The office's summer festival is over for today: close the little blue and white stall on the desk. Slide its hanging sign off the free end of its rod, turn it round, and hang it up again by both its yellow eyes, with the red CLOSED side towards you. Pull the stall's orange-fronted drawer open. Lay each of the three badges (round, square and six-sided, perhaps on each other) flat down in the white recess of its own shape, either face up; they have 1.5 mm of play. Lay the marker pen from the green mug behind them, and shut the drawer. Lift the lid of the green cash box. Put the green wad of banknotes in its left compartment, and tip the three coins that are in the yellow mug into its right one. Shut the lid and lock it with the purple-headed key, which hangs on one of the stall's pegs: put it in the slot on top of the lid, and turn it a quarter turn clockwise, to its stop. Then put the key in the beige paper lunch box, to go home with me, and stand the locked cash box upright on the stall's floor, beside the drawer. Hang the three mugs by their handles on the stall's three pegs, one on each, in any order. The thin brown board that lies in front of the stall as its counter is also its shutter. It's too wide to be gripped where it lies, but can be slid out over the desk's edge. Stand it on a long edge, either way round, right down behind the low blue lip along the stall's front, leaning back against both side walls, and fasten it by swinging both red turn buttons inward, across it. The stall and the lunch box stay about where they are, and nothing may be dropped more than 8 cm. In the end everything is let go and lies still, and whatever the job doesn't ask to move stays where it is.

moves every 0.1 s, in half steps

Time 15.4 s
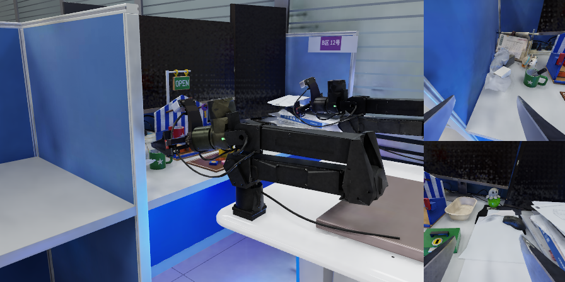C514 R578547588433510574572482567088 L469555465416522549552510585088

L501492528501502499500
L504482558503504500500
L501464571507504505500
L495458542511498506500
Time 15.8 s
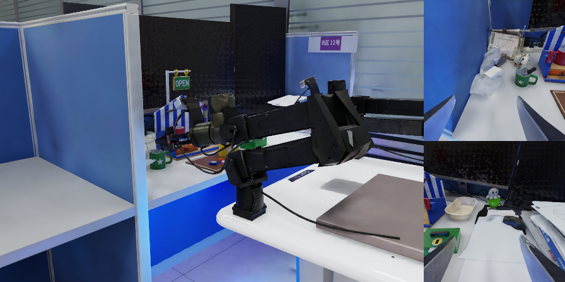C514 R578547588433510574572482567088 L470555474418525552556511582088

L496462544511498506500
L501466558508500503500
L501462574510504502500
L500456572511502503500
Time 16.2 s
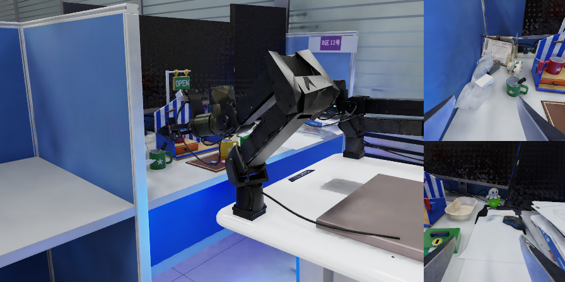C514 R578547588433510574572482568088 L470551486419523554557510581088

L501460574510504502500
L503462572510504502500
L503464572510504502500
L504464574508502500500
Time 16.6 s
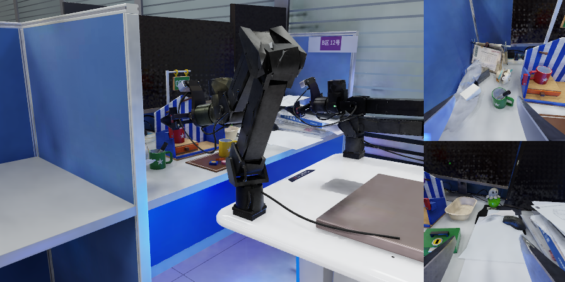C514 R578547588433510574572482568088 L471546500421522557560509580088

L504466574508502500500
L504468574508504500500
L503468572507504502500
L504466574506504500500
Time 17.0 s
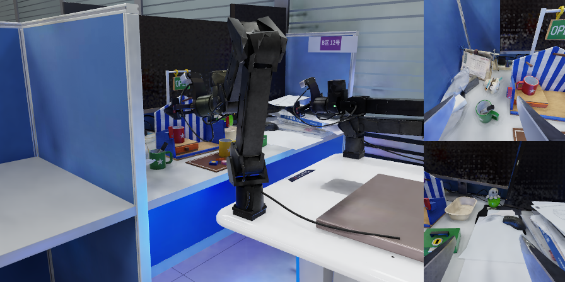C514 R578547588433510574572482568088 L472541514423520560562507578088

L506466573506504500500
L506470573506506500500
L504474571504506499500
L506472573504506499500
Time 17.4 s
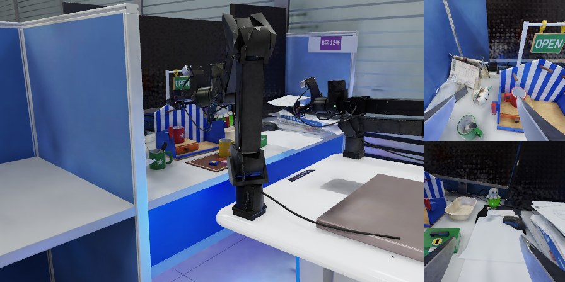C514 R578547588433510574572482568088 L472536528424519563564505576088

L507470574504506499500
L508474573503506500500
L508474573503506500500
L508472573503506500500
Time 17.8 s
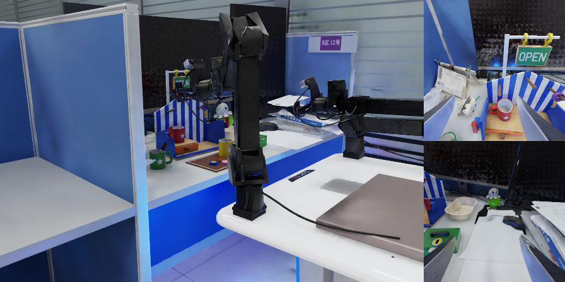C514 R578547588433510574572482568088 L473532542426518565567504574088

L508472573503506500500
L508472573503508500500
L508472573503508500500
L507474568504508499500
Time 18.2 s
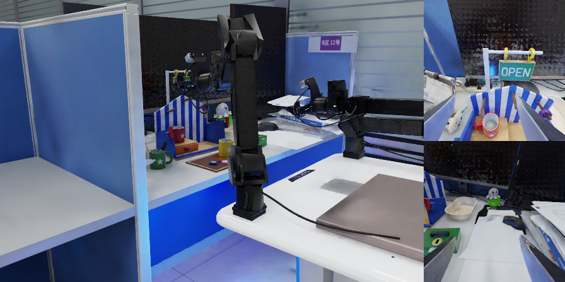C514 R578547588433510574572482568088 L474527556428516568569502572088

L509482546501506499500
L508486539501506499500
L508484536
L508484536
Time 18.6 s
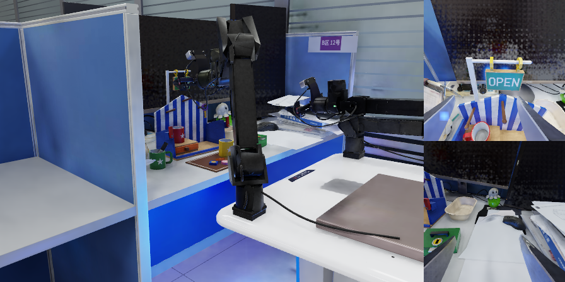C514 R578547588433510574572482568088 L474525564430516570571502571088

L507484529503504500500
L504486523
L504488520
L506488519
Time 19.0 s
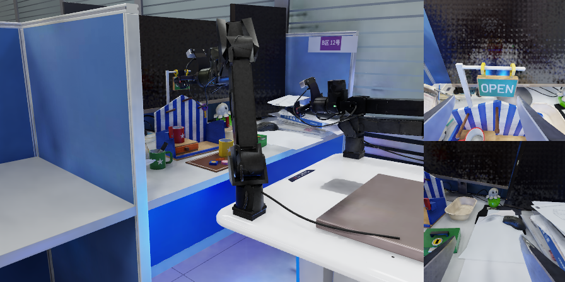C514 R578547588433510574572482568088 L474524568430515570571501570088

L507488517501504499500
L506488516
L506488516
L506492510
